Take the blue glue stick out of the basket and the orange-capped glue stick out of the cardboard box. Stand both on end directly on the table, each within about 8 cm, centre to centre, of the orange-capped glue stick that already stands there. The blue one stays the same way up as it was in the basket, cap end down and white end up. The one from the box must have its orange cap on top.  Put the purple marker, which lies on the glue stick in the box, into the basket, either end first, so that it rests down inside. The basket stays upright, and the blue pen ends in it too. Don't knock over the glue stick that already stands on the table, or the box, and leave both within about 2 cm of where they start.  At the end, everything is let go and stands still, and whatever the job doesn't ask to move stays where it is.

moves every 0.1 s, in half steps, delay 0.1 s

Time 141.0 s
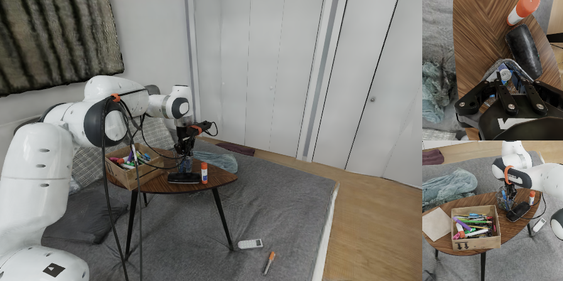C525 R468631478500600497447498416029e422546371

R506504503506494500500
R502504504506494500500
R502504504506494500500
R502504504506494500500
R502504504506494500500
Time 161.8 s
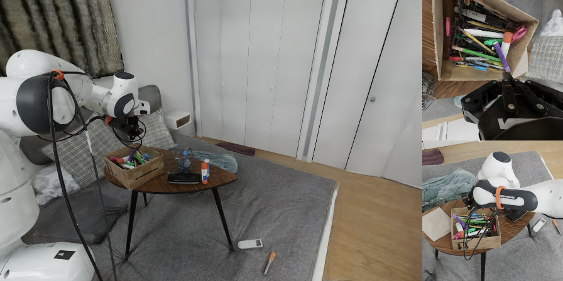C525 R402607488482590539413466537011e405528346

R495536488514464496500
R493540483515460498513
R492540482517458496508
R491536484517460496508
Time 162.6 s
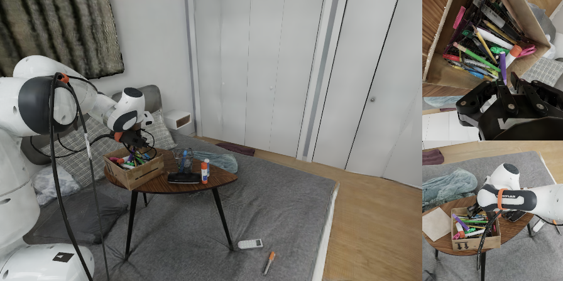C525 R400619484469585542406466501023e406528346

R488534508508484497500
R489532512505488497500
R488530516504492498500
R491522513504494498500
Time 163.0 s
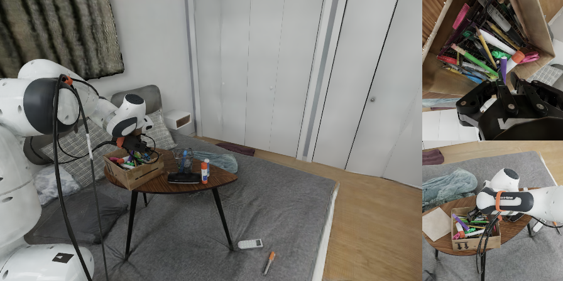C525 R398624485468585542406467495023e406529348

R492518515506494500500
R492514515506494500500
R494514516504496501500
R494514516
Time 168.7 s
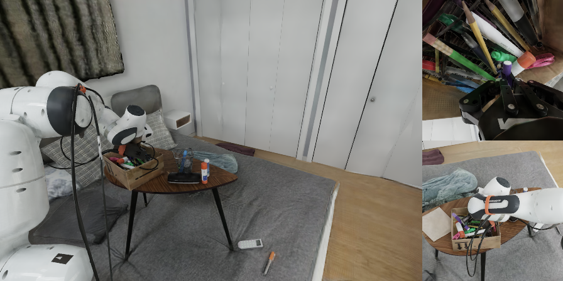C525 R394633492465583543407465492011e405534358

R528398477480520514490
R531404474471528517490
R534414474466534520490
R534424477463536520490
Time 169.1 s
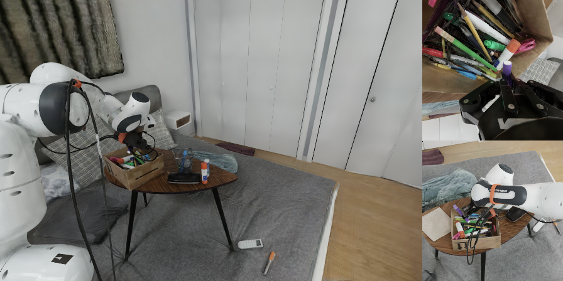C525 R397619491461584539411456506011e407532354

R537430480461536519490
R539434481460538521490
R543442482460538521490
R549450485460538521490
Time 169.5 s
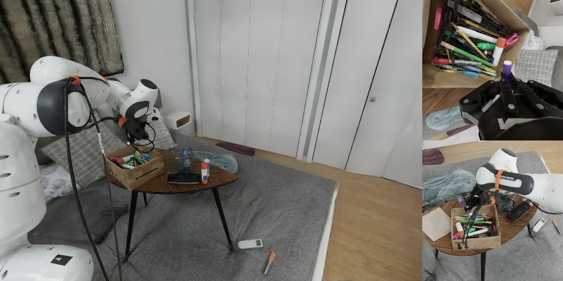C525 R401608490456584532420447529011e409532354

R557464487460538521490
R563474489460538521490
R567486491460538521490
R569492492460540523490
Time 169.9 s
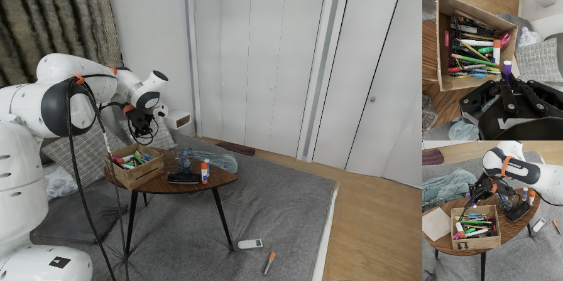C525 R410602487451584525433446551011e412533356

R570496493459540525490
R572498495459540525490
R573500496460540526490
R573500496460540526490
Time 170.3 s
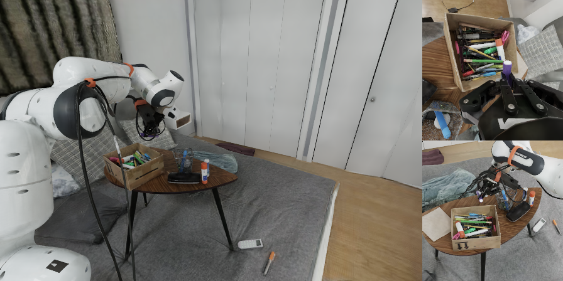C525 R421601485445581520451449571011e417536360

R572498495460540526490
R573498493459540525490
R573496493459538525490
R573496493459538525490
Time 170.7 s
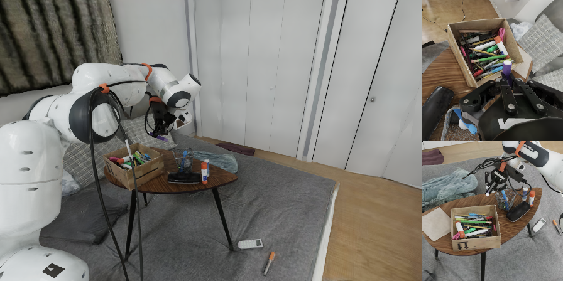C525 R432601484438576518472457586011e423541364

R573496493459538525490
R575498494459540525490
R570498493460538523490
R568498493460536523490
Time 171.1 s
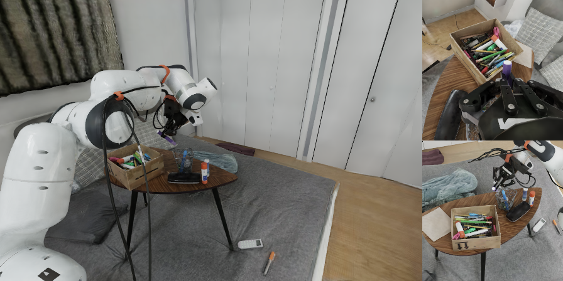C525 R443601483431570518493469595011e430546368

R562498494463532520490
R558498495464530519490
R540498498472522513490
R534498498474520511490
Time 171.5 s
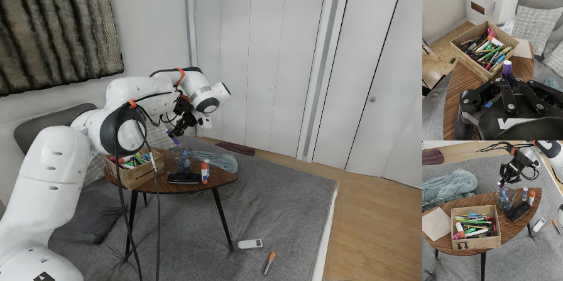C525 R452601482427565519509482598011e436551370

R530498497475518510490
R524496497478516510490
R524498494478516510490
R524498494479514508490
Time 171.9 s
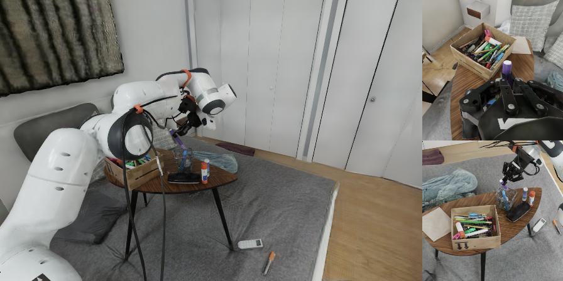C525 R455600482425563520516489598011e439554371

R522498493479514508490
R522498493482514508490
R522498493482514508490
R517498493483512507490
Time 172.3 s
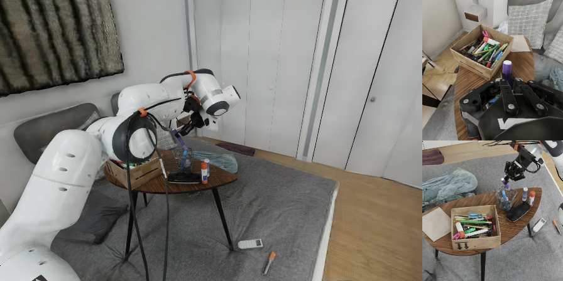C525 R458600482424561520521494598011e441556371

R514498494485510505490
R511498494485508505490
R507498495486506504490
R507500495486506504490
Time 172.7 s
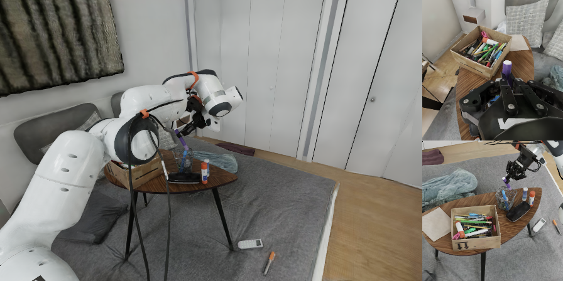C525 R460600482423561521523496597011e442557372

R504500496489506503490
R504500496489506503490
R504498496489506503490
R503498494490506502490
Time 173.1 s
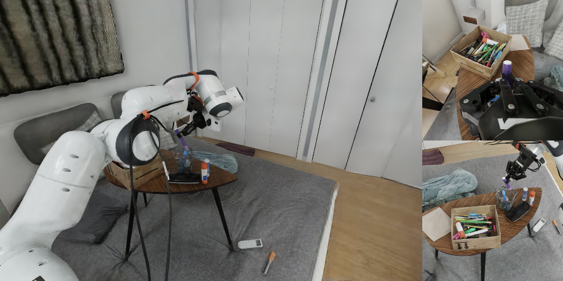C525 R460600482423560521524498597011e443558372

R504498496492504500490
R503500497494502500490
hold
hold
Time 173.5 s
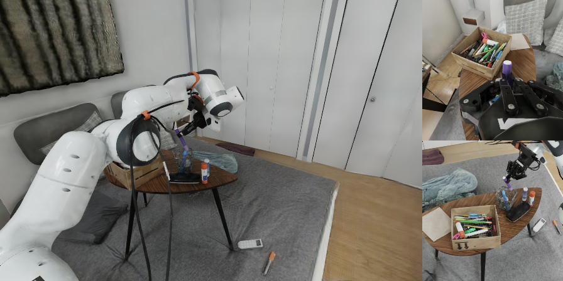C525 R460600481423560520526501597011e443558372

hold
hold
hold
hold
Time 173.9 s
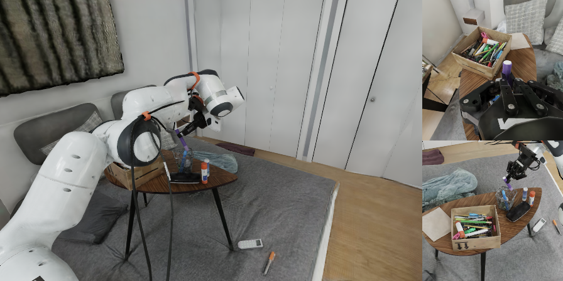C525 R460600481423561520526501597011e443559372

hold
R501520499500500497490
R503540497497500495490
R503564497497500495490
R500584497498500493490
R499592499501500493490
R497588500502498491490
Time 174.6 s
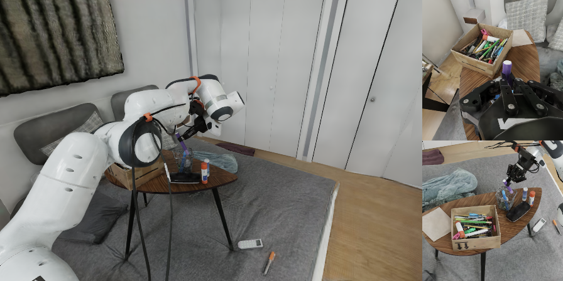C525 R461608481423561518526504596011e443560373

R499568499504498493490
R499556499505498491490
R501548499505500491490
R501544499505500491490
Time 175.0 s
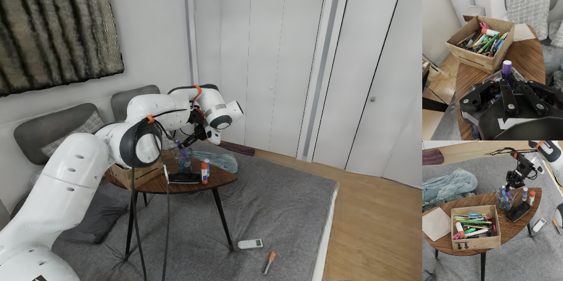C525 R460616481422560518526504596011e443561374

R500536497505498491490
R500534497504498490490
R500534497504498490490
R500536497504498490490
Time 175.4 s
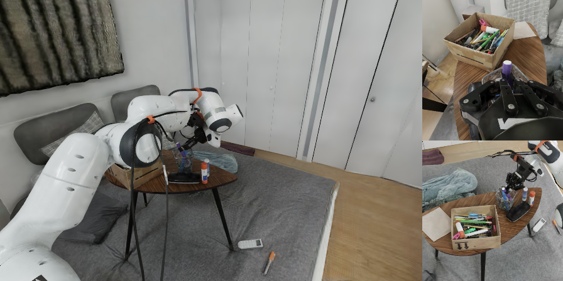C525 R460619481423560518526504596011e443561375

R500534497504498493490
R501534496504498493490
R503532497504498493490
R501528499505498491490
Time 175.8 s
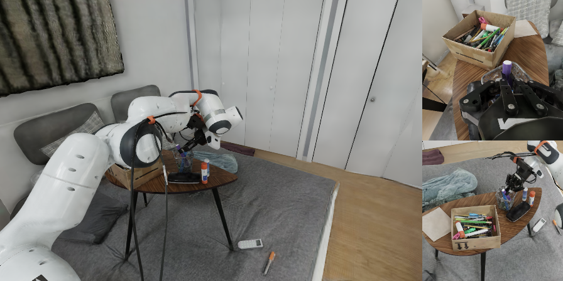C525 R460622481422560518526505596011e443562375

R501522499505498491490
R501518499505500491516
R501516499505500491516
R500516497504498493516
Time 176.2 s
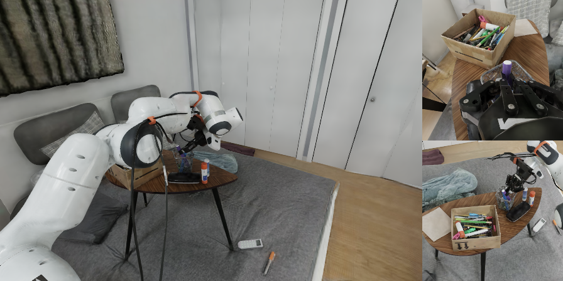C525 R460623482423561518526504596020e443562375

R498516496504498493507
R497514495503498494500
R495508493
R497502492
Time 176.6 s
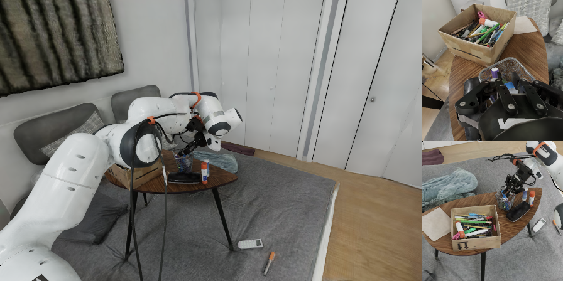C525 R460625482424563519525502597027e442561375

R498496493
R500494494
R500496497
hold
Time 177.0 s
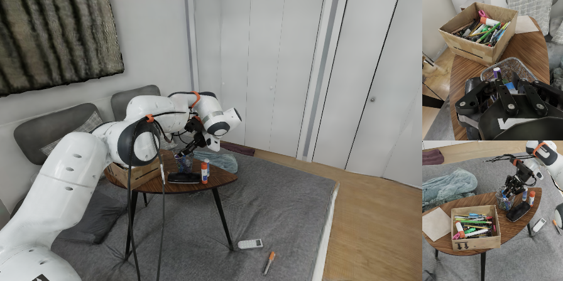C525 R460624481425563519525502597027e441560374

hold
hold
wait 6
R510486501
R518470498
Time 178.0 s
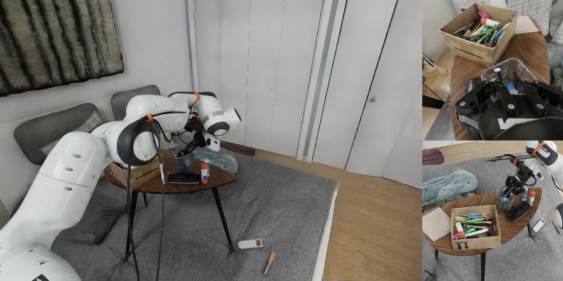C525 R460624481424563519526502597027e442560374

R525448496500498497500
R528430493501496496500
R515410489505488488507
R501396490509480481507
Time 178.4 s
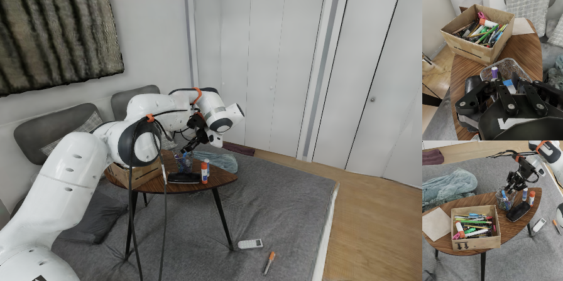C525 R465617481426564521525497597029e442559373

R463416488513474474505
R428442487515470471500
R428470487510474477500
R417492488512478478500
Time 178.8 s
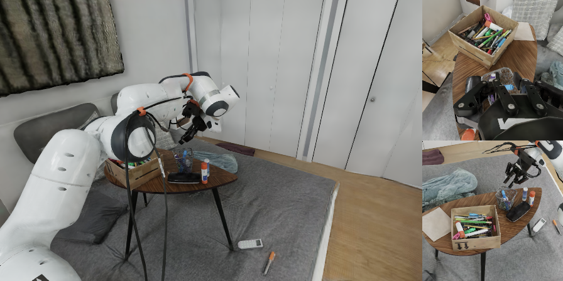C525 R459606481433573517511487599034e438553371

R416506483513478477500
R425510479513480479500
R418506475514480478500
R412502472516480476500
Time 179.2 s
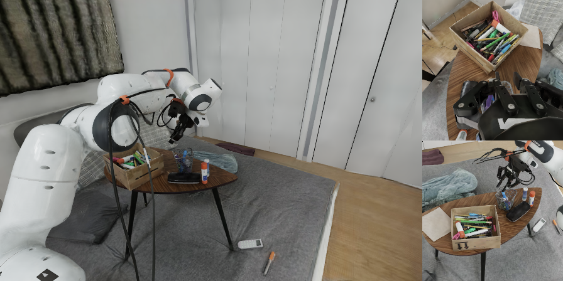C525 R447607482441579515498480598034e429546368

R421500472516482479500
R415500472516480479500
R412502472517478478500
R423502472516482479500
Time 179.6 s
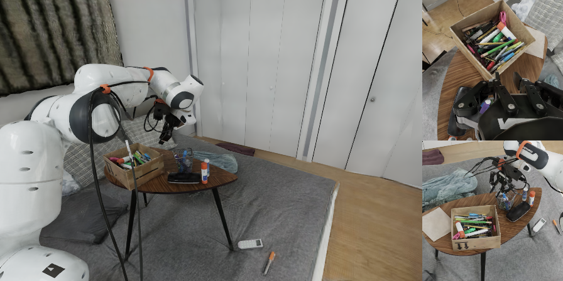C525 R435607481449585516485473595034e420538362

R419502473516480479500
R416502473516480476500
R426502474516482479500
R421502475516480479500
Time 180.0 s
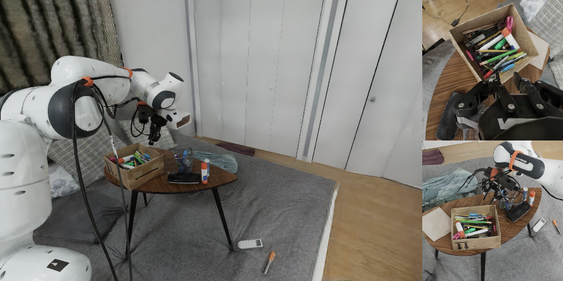C525 R422608480458589518471468590034e414533355

R418502475517478478500
R429502477516482479500
R426502477516480479500
R424502477516480476500
